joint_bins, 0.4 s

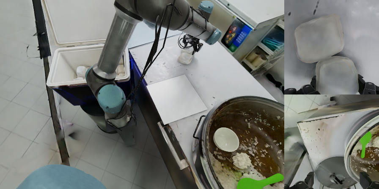R joints 46 -126 109 -96 -71 -41, 378 -370 684, 48 -2 -88, 1 100 -2, 88. L joints 110 -55 90 -125 -90 -8, 577 657 284, 0 0 -100, -47 88 0, 70. Camera 62 2 1009, 12 47 -88, 97 -24 0

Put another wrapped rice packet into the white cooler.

128 128 128 128 128 128 255 128 122 124 137 128 128 88
